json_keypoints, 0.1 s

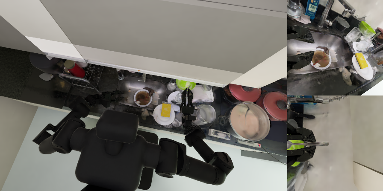R 440 -339 437, 97 13 20, 13 -99 0, 11. L 353 126 278, 46 -68 -58, -81 -5 -58, 25. Camera 60 -113 1340, 29 6 -95, 20 -98 0
{"right": {"points": [323.0, -354.5, 412.7, 437.5, -323.5, 436.5, 441.6, -354.0, 436.5]}, "left": {"points": [298.2, 207.4, 346.8, 335.2, 125.1, 264.4, 371.6, 127.6, 290.6]}}

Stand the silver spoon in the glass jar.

{"right": {"points": [326.3, -361.8, 411.4, 442.2, -344.9, 439.1, 443.5, -364.8, 438.6]}, "left": {"points": [298.7, 206.8, 346.9, 335.9, 124.5, 264.9, 371.8, 126.9, 290.6]}}
